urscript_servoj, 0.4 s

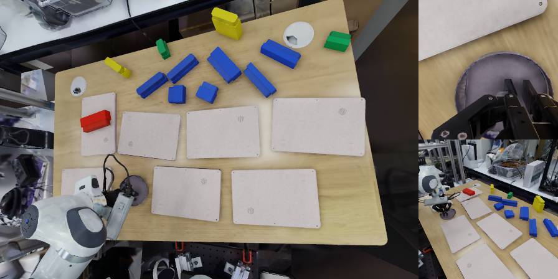R joints 21 8 21 -153 -13 160 -16, 297 284 25, 0 -4 -100, -93 36 -1, 16. Camera 459 -199 700, 9 28 -95, 7 -96 -28
servoj([0.3607, 0.1451, 0.3722, -2.6627, -0.2241, 2.7841, -0.2749])
rq_move(210)

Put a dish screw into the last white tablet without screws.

servoj([0.3671, 0.1920, 0.3612, -2.6406, -0.2395, 2.8040, -0.2660])
rq_move(226)
